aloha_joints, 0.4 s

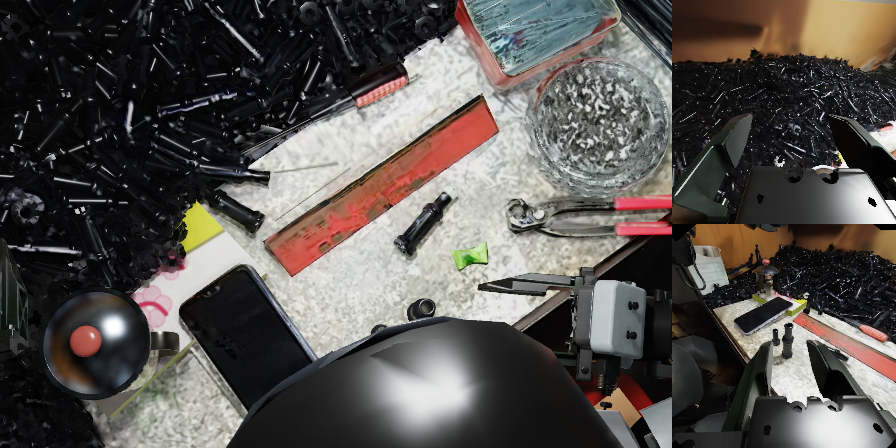R joints 19 -57 37 3 21 -56 20, 102 -115 79, 52 82 -23, 84 -54 0, 35. L joints -14 23 39 -52 -19 76 -35, 287 219 195, 92 -23 -31, -23 -97 4, 82. Camera 114 14 725, 16 -8 -98, -44 -90 0
[-0.252, 0.395, 0.686, -0.901, -0.328, 1.331, -0.613, 1.00, 0.337, -1.000, 0.650, 0.055, 0.360, -0.970, 0.353, 0.43]

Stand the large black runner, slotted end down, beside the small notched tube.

done
